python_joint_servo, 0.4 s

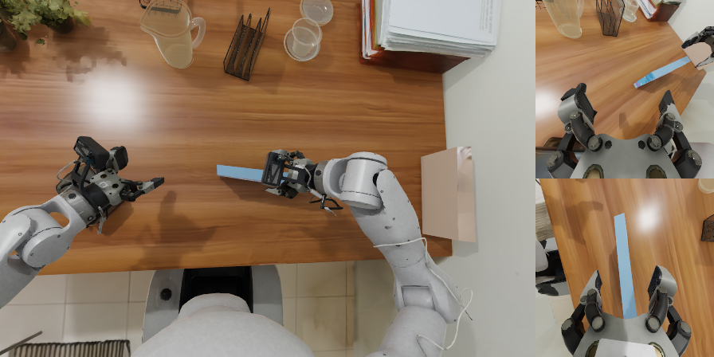R joints -51 -41 55 -110 -22 -37 69, 386 -111 193, 12 63 -77, 98 -19 -1, 86. L joints 95 -19 -70 -120 12 -6 -9, 390 191 199, 63 -65 -42, -53 -76 38, 111. Camera 303 16 921, 9 -16 -98, 3 -99 16
right.servo_j([-0.893, -0.721, 0.956, -1.928, -0.380, -0.654, 1.211])
right.gripper.move(0.086)
left.servo_j([1.654, -0.329, -1.230, -2.103, 0.213, -0.103, -0.158])
left.gripper.move(0.111)

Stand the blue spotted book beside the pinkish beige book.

right.servo_j([-0.764, -0.749, 0.831, -1.889, -0.381, -0.685, 1.241])
right.gripper.move(0.085)
left.gripper.move(0.110)
